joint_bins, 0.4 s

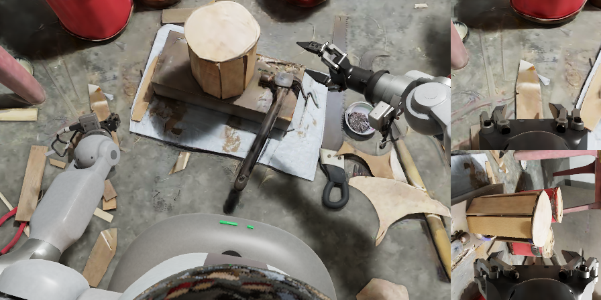R joints 12 38 -72 84 -25 23 6, 575 -54 378, 38 82 -42, 18 38 91, 95. L joints 69 -62 -21 -76 -54 20 -33, 422 469 50, 50 36 -79, 52 -85 -6, 70. Camera 118 19 1265, 23 5 -97, 22 -98 0

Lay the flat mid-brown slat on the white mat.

128 128 128 128 128 128 128 254 124 126 132 141 131 121 134 186
